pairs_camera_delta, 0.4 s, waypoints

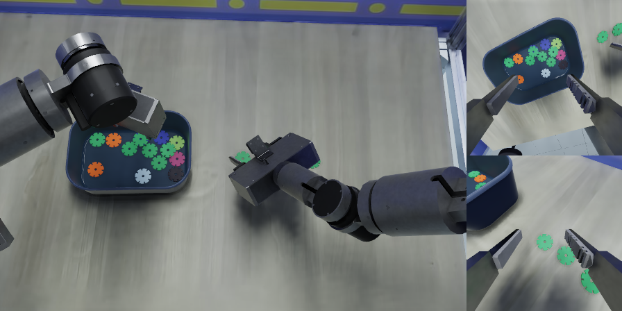R 25 -7 1059, -42 -26 87, 80 -55 23, 54. L -182 -49 962, 4 28 96, 93 35 -14, 60. Camera 1042, 0 -37 -93

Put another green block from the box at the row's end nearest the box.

R: position x=+55 y=-7 z=-57 rotation rx=+0.3 ry=+6.2 rz=+15.3 grip=+1 | L: rotation rx=-0.1 ry=+0.1 rz=+0.1 grip=-1
